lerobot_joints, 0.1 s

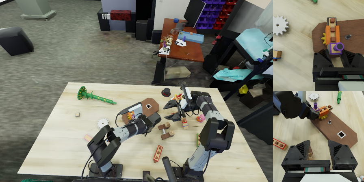R joints -7 107 89 -84 -59 -105, 331 -123 164, -1 87 -50, 100 1 0, 58. L joints -50 97 65 -49 -43 -77, 310 85 86, 59 36 -72, 52 -86 0, 31. Camera -58 76 865, 63 1 -78, 4 -100 2
{"right_j1.pos": -7.1, "right_j2.pos": 107.4, "right_j3.pos": 88.6, "right_j4.pos": -84.2, "right_j5.pos": -59.0, "right_j6.pos": -105.4, "right_grip.pos": 62, "left_j1.pos": -49.6, "left_j2.pos": 96.8, "left_j3.pos": 64.9, "left_j4.pos": -49.0, "left_j5.pos": -43.3, "left_j6.pos": -76.7, "left_grip.pos": 33}

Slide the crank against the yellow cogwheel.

{"right_j1.pos": -7.1, "right_j2.pos": 107.4, "right_j3.pos": 88.6, "right_j4.pos": -84.2, "right_j5.pos": -59.0, "right_j6.pos": -105.4, "right_grip.pos": 62, "left_j1.pos": -50.1, "left_j2.pos": 101.5, "left_j3.pos": 69.9, "left_j4.pos": -54.6, "left_j5.pos": -44.7, "left_j6.pos": -85.3, "left_grip.pos": 0}
